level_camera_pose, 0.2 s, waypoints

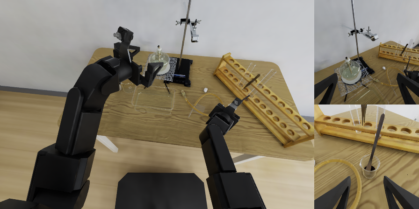R 327 575 303, 61 48 63, 72 1 -70, 54. L -28 300 346, 67 22 71, 73 0 -68, 99. Base. Camera 631, 0 86 51, 100 0 0
R582644326561548563572501430054 L493575336567522571573500432099 B500500500

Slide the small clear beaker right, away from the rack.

R586646328562549562571500430055
